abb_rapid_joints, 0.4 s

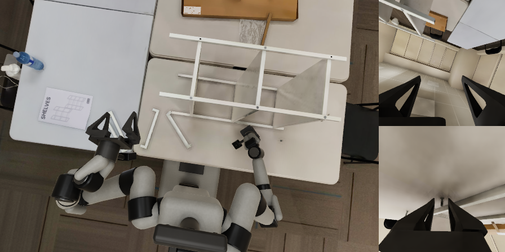R joints 24 45 -5 -117 -95 -19 -63, 351 -302 20, 28 -29 -92, 71 70 0, 30. L joints 23 68 118 -141 23 -47 -87, 278 250 673, 93 -2 -37, -12 94 -33, 89. Camera 227 38 1309, 8 2 -100, 15 -99 0
T_ROB_R: MoveAbsJ [24.3,44.6,-5.5,-117.1,-95.2,-19.4,-62.8], vmax, fine, tool0;
T_ROB_R: g_MoveTo 29.8;
T_ROB_L: MoveAbsJ [22.7,67.6,117.9,-141.0,23.3,-46.9,-86.8], vmax, fine, tool0;
T_ROB_L: g_MoveTo 89.3;

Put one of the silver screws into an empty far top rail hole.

T_ROB_R: MoveAbsJ [24.2,44.7,-5.5,-117.1,-95.3,-19.7,-62.2], vmax, fine, tool0;
T_ROB_R: g_MoveTo 13.8;
T_ROB_L: g_MoveTo 89.2;
